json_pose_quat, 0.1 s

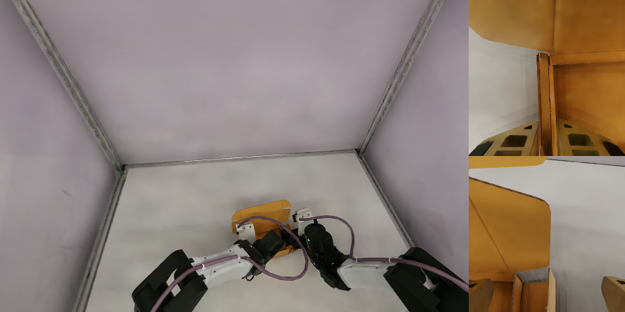R 357 -146 79, 87 21 -45, 24 -97 0, 76. L 298 26 35, 56 8 -83, 14 -99 0, 9. Camera -41 63 884, 68 -2 -73, -7 -100 -3
{"right": {"position": [0.357, -0.146, 0.079], "rotation": [0.062, -0.847, -0.102, -0.518], "gripper": 0.076}, "left": {"position": [0.298, 0.026, 0.035], "rotation": [0.021, -0.953, -0.066, -0.295], "gripper": 0.009}}

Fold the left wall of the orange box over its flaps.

{"right": {"position": [0.362, -0.142, 0.072], "rotation": [0.060, -0.853, -0.113, -0.506]}, "left": {"position": [0.298, 0.027, 0.035], "rotation": [0.020, -0.953, -0.067, -0.295], "gripper": 0.007}}
